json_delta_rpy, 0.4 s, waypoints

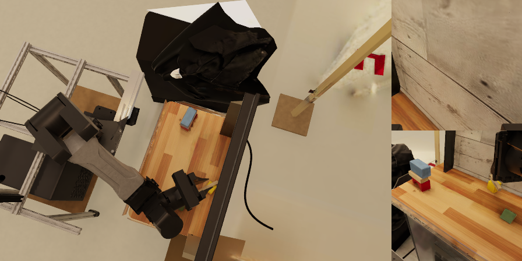R 383 -36 74, 68 65 -33, 70 -71 5, 23. Camera 369 -92 962, -7 22 -97, 95 31 0

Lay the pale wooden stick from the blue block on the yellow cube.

{"arm": {"position": {"x": -31.7, "y": 13.4, "z": 33.9}, "rotation": {"roll": -2.4, "pitch": -5.5, "yaw": -0.3}}}
